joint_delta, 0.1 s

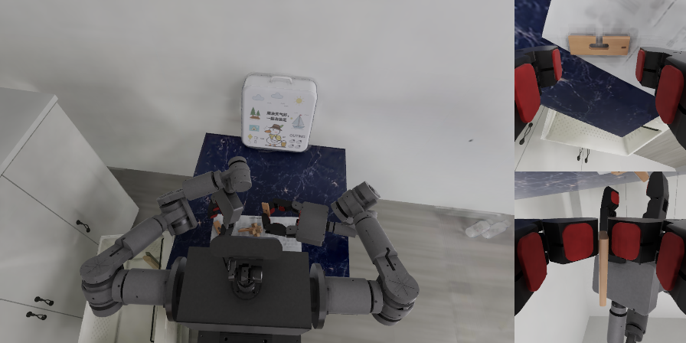R joints -17 101 45 75 -50 -119 -155, 391 -31 129, 22 97 -10, -97 23 11, 1. L joints -149 -114 155 -64 -51 122 -17, 348 164 55, -14 24 -96, -89 -46 2, 106. Camera -156 -29 1333, 54 2 -84, 4 -100 1

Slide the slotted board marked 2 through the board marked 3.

R521469472492462481565499 L510549469394476505527500
